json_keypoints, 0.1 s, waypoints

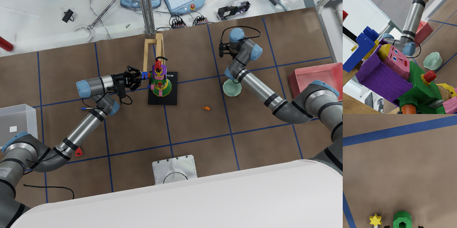R 677 -528 34, -6 -25 -97, 97 -23 0, 39. L 555 61 336, 17 -92 -35, -68 15 -72, 20. Camera 155 -8 1347, 18 -3 -98, -18 -98 -1
{"right": {"points": [684.2, -497.6, 150.1, 647.8, -521.3, 34.4, 705.7, -534.8, 34.2]}, "left": {"points": [535.5, 171.3, 377.9, 541.9, 63.5, 321.9, 569.1, 57.6, 350.5]}}

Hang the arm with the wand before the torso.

{"right": {"points": [681.1, -498.4, 142.3, 645.4, -522.0, 26.3, 703.7, -535.7, 26.6]}, "left": {"points": [535.4, 171.3, 377.3, 549.0, 62.0, 328.7, 562.5, 59.1, 343.2]}}
